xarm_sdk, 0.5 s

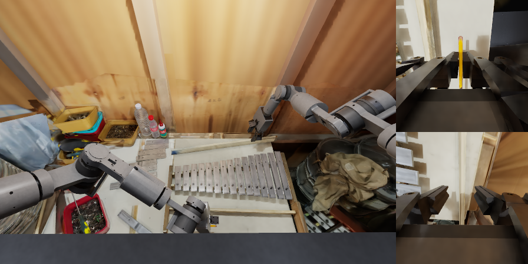R 725 -307 100, 8 10 -99, 98 15 9, 49. L 266 -43 72, 1 -14 -99, -100 3 -2, 6. Base. Camera 107 1 970, 59 0 -80, 0 -100 0
right.set_servo_cartesian([725.0, -307.1, 100.0, 174.8, -5.1, 99.0])
right.set_gripper_position(565)
left.set_servo_cartesian([266.4, -43.4, 71.9, -179.1, -8.1, -92.1])
left.set_gripper_position(73)
base.move(0.0, 0.0, 0.0)

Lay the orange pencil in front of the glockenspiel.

right.set_servo_cartesian([724.9, -307.2, 99.9, 174.8, -5.2, 98.9])
left.set_servo_cartesian([267.1, -43.0, 46.1, -179.0, -8.1, -92.2])
left.set_gripper_position(0)
